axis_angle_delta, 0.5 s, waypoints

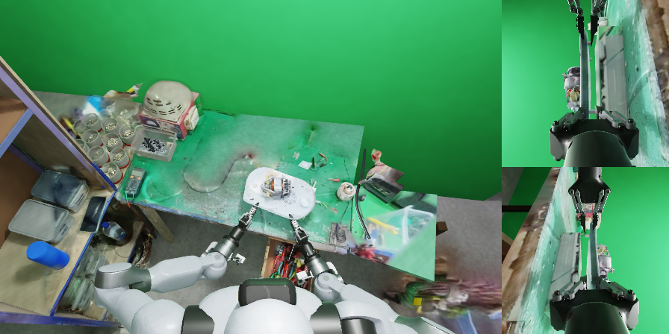R 417 -154 89, 93 38 1, -1 1 100, 14. L 471 -23 88, 81 -59 1, 0 -1 -100, 19. Camera 3 36 1282, 48 -3 -88, -3 -100 1

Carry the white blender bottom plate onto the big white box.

right position: 0.2 -1.1 0.0; rotation: 0.20 -0.41 -0.89 0.7; gripper: 0.0
left position: 0.6 -1.4 0.5; rotation: -0.45 -0.40 -0.80 0.8; gripper: 0.0
